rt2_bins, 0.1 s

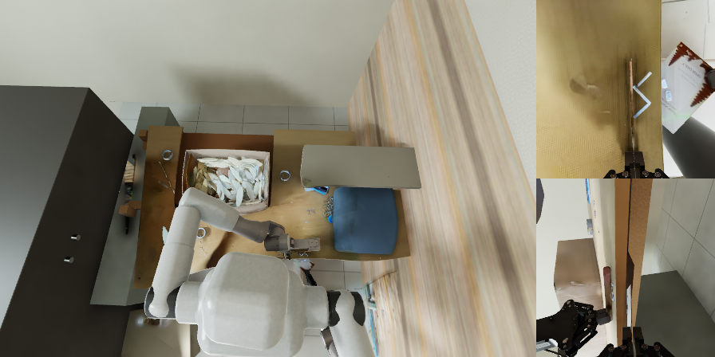R 100 -203 -5, 92 34 -20, -21 -1 -98, 2. L 184 -124 12, -5 -24 -97, -100 -4 6, 1. Camera 63 -46 1204, 36 2 -93, 4 -100 -1

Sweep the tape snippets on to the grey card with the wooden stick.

0 128 128 128 128 128 128 255 127 128 128 130 128 128 255
